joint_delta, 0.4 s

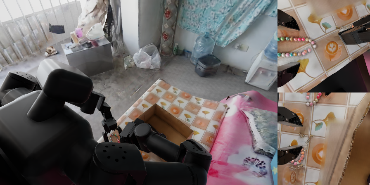R joints -62 -40 102 -116 -137 13 -73, 249 -74 43, 0 0 -100, 15 -99 1, 22. L joints -44 49 -84 -114 -3 32 -53, 269 72 14, -17 -38 -91, -91 41 0, 47. Camera -53 -360 963, 57 43 -70, 60 -80 0

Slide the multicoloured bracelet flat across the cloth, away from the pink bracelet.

R515513511525517498519499 L499500499502499500500454
